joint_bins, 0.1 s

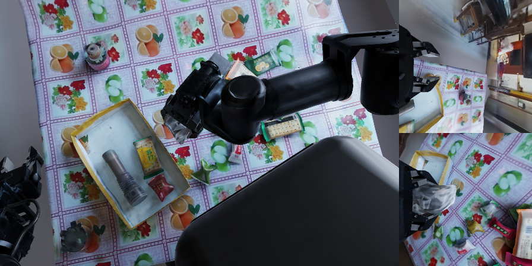R joints -36 -31 74 -112 -152 -46 -70, 340 -14 99, -1 28 -96, -91 -40 -10, 64. L joints 16 42 8 -125 56 54 17, 434 324 176, 74 -10 -67, -13 -99 0, 50. Camera 159 36 890, 17 -10 -98, -51 -86 0

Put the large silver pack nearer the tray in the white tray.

127 142 123 146 122 136 135 144 128 128 128 128 128 128 128 122
